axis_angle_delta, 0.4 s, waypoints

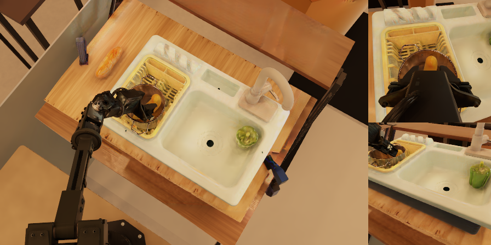R 315 121 103, 64 -22 -73, -22 -97 9, 36. Camera 126 -110 854, 25 17 -95, 55 -83 0

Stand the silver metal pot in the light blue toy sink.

position: 0.0 1.6 2.9; rotation: 0.31 0.92 0.24 13.9; gripper: 2.3
